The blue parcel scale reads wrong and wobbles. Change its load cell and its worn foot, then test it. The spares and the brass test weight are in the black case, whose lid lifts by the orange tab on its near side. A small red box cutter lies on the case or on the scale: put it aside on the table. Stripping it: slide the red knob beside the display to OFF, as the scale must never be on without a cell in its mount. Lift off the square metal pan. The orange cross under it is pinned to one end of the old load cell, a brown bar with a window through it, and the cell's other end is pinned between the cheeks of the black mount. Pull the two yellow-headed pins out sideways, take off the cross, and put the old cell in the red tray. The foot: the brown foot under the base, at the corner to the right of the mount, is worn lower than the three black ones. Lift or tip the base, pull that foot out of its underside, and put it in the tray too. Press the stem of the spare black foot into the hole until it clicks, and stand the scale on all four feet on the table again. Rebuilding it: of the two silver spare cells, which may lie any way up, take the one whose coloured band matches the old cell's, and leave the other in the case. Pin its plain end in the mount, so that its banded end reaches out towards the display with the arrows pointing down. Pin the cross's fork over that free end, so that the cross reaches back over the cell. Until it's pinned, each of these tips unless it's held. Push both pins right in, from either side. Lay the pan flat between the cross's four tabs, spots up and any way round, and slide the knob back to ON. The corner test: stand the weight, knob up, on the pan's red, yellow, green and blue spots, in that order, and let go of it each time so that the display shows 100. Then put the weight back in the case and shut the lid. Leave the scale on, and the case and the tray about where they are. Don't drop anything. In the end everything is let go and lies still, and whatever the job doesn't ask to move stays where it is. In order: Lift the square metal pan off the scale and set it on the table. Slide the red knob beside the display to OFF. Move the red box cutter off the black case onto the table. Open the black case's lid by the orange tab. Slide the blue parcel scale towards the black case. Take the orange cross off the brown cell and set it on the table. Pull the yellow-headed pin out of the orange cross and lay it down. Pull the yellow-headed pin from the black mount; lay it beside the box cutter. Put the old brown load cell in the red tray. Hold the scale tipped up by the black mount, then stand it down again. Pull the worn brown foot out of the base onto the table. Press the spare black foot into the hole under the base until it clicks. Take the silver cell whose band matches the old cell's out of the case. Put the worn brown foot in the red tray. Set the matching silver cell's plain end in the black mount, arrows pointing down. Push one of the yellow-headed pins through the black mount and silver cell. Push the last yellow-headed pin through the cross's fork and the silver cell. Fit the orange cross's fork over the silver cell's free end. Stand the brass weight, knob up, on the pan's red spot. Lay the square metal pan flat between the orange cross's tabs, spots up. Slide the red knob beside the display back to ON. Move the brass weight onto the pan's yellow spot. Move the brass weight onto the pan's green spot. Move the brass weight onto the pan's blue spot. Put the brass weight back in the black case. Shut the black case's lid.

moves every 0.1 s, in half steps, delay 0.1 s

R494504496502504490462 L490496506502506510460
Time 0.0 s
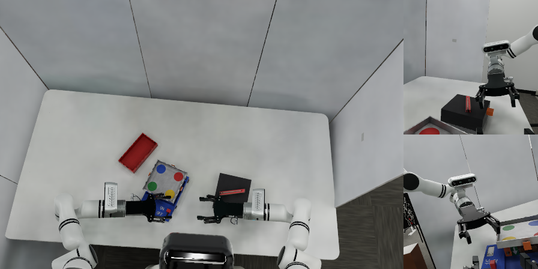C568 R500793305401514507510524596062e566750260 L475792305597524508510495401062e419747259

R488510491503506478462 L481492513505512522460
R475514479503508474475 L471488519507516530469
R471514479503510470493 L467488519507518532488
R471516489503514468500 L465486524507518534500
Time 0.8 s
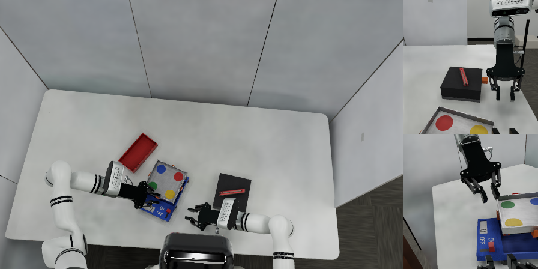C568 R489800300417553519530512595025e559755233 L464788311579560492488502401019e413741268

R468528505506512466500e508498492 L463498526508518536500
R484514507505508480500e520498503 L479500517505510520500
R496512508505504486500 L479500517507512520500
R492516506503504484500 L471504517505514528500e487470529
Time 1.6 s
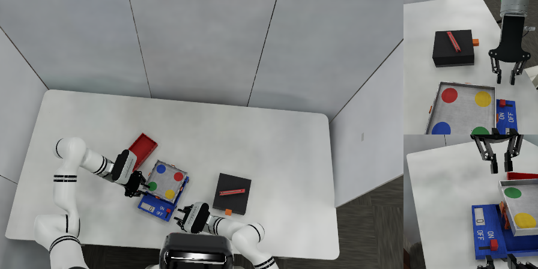C568 R481806301435571527539501592025e561755233 L454789318552584485469502405019e410731280

R504500502 L484500511503506514500
Re531496517 L488498509502506510500
Re541494522 L488500507502504508500
R506502504 L488500507502504510500e490484508
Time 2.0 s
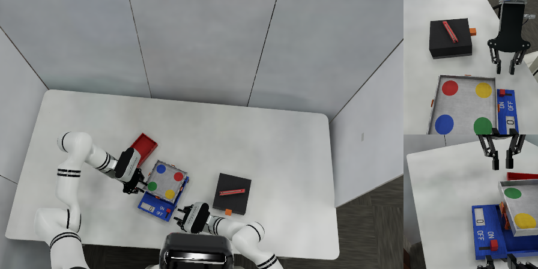C568 R482806301435571527539500592025e565754235 L452789320544589484464501407019e411729283

L488500507502506510500e488482511
Re535492522 L491496512504504508500
Re535492522 L494498508
R504502502 L498500504
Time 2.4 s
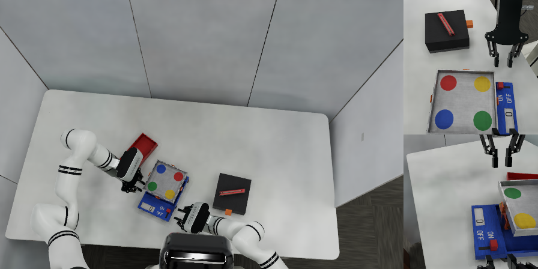C568 R482806301435571527539500592025e569754238 L450789321538591484461500408019e409726285

hold
hold
hold
hold
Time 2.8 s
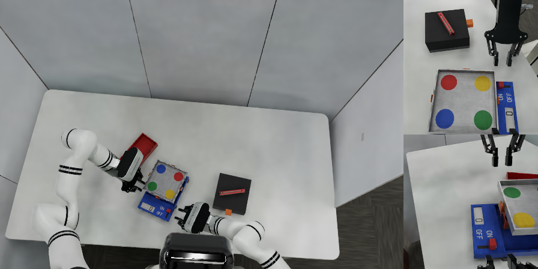C568 R482806301435571528539500592025e570753239 L450789321538591484461500408019e410726285

hold
hold
hold
R476512509 L514518493
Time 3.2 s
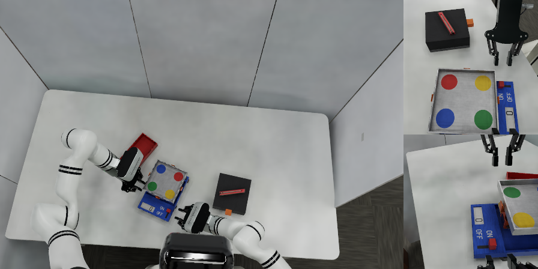C568 R482806301435571528539500592025e570753239 L450789321537591485461500408019e410727285

R453526520 L529536487
R445522520 L535540482
R453516516e490498538 L531538485
R466514505e505496534 L524534489
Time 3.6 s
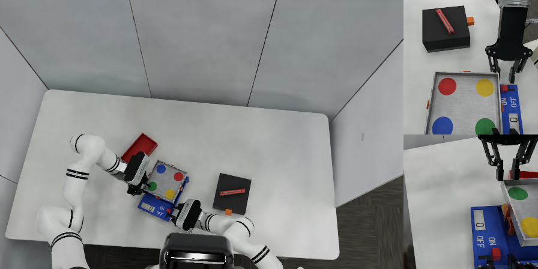C568 R474811304436572527539501592025e565754243 L455795320537592485461500408019e412730283

R480512501 L518530489498502500500
R487508489 L510518494498502500481
R485498479e510498502 L506506496500500498481
R485496475e516496503 L504500498500500498493
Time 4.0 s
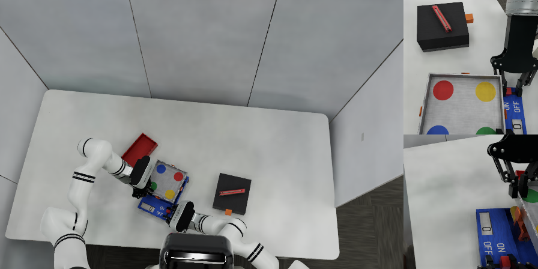C568 R470814303436571527539500592025e565754246 L457800318536592484461500408005e414732282

R491498480 L504500498
R496498490
R498498496
R520478497 L504488498
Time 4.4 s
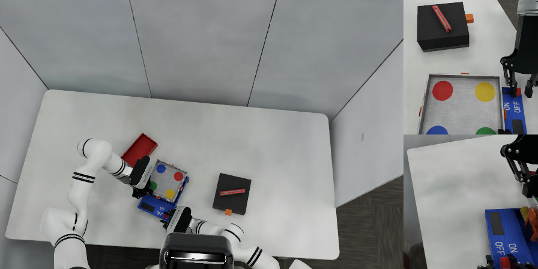C568 R469814299436571527539500592025e567753246 L457800318537592484461500408002e414732282

R544460496500498498500 L502476500
R542472498e547484524 L500478502
R548482508499494486500e543476556 L498478502
R559474521499486480500 L498474500
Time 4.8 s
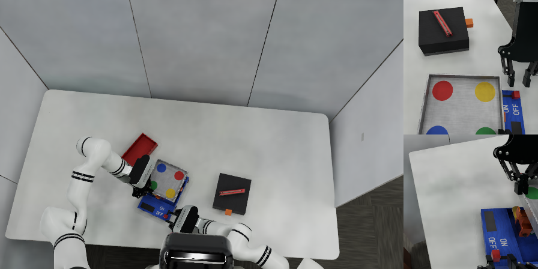C568 R475808299437573526538500593025e573751250 L458797318537591484461500408002e414731282

R561472527499486478500 L498472502
R561476523499484476500 L498484502
R561474523499484478500 L498494502
R557476524499486480500 L498496500
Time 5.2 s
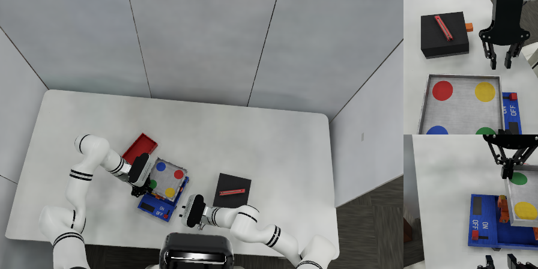C568 R487802304446582519528496596025e578744264 L458793318537591484461500408002e413730283

R557482524497484478500
R563484527497482474500
R557484528499486478500 Le488492503
R557488526499486478500 Le488492503
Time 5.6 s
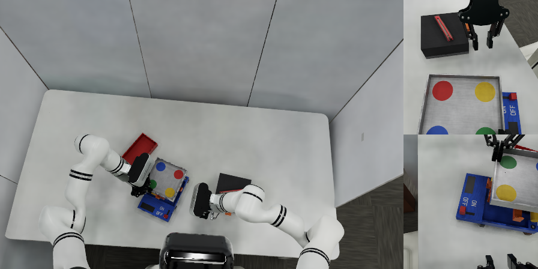C568 R500798309458590512516495599025e581734277 L458793318537591484461499408002e413730283

R565494527497486476500
R555494528499488480500e493472528
R555498526499486480500e491474524
R561502523497484476500
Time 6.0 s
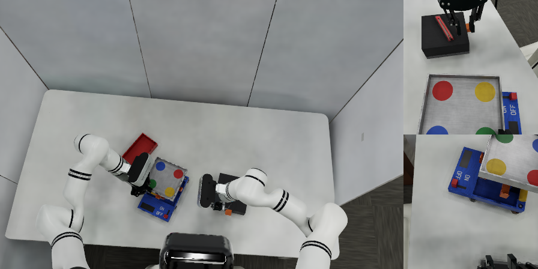C568 R512797314472596507505494600025e580727284 L457792318537591484461500408002e412729283

R553500524497488478500
R547498522497490482500
R543500518497488484500
R541500518499490484500
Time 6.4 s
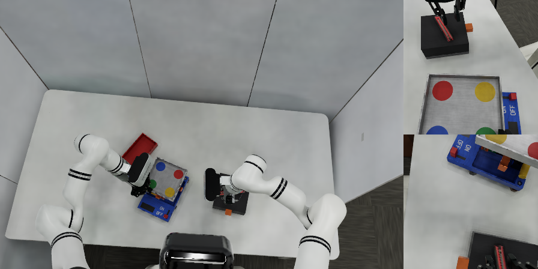C568 R523798319486599502495497600025e578721289 L457792318537591484461500408002e412729283

R531498513499492488500
R522498509500494492500
R518500507498496492500
R516500507498496494500
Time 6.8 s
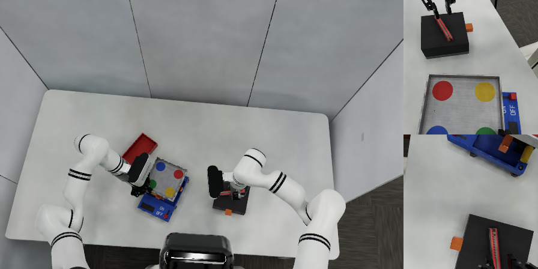C568 R529798321494600501489498599025e577718291 L457792318537591484461500408002e412729283

R512500505500496496500
R512500503500498496500
R512500503500498494500
R512500505500496494500
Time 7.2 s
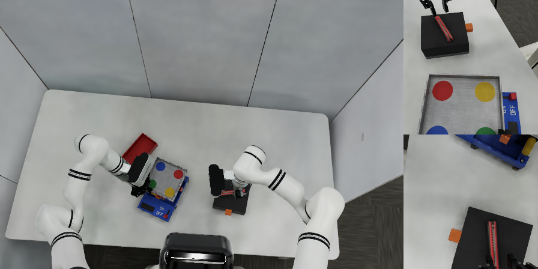C568 R531798322497600501488499599025e576717292 L457792318537591484461500408002e411729283

R510500504 Le492492500
R508500502500498498500 Le492492502
R506502502
hold
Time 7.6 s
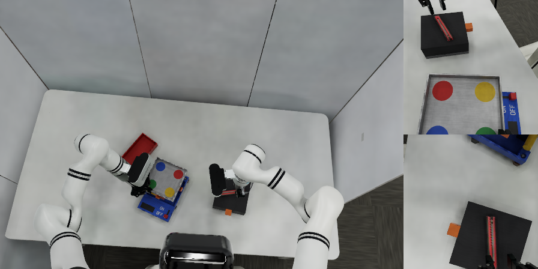C568 R533798323499600500486499599025e576717292 L457792318537591484461500408002e411729283

hold
hold
hold
hold
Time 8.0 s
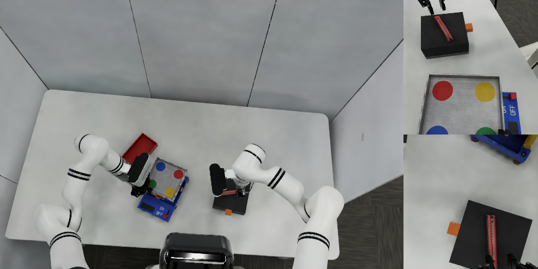C568 R533798323499600500486500599025e576717292 L457792318537591484461500408002e410729283

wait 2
R492522498 L473502489500492500499
R484544497 L445504476500482502499
R484532495 L455506480498486502499
R490524494 L455506480498486500499
